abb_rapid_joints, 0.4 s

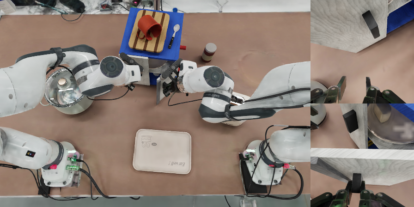R joints -3 -3 59 -145 -17 173 28, 304 -36 208, 32 37 -87, 73 -69 -3, 16. L joints -19 -12 -34 -146 20 144 -30, 333 180 204, 33 6 -94, -55 -80 -24, 35. Camera -89 23 1036, 35 0 -94, -1 -100 0
T_ROB_R: MoveAbsJ [-3.0,-3.1,59.2,-144.6,-16.7,173.2,28.3], vmax, fine, tool0;
T_ROB_R: g_MoveTo 15.9;
T_ROB_L: MoveAbsJ [-18.6,-11.5,-34.4,-145.6,19.8,144.3,-30.3], vmax, fine, tool0;
T_ROB_L: g_MoveTo 35.5;

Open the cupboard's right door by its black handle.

T_ROB_R: MoveAbsJ [25.4,-6.8,35.3,-149.7,22.8,174.9,-17.4], vmax, fine, tool0;
T_ROB_R: g_MoveTo 0.0;
T_ROB_L: MoveAbsJ [-16.7,-12.1,-37.5,-143.4,22.7,147.3,-44.5], vmax, fine, tool0;
T_ROB_L: g_MoveTo 34.9;
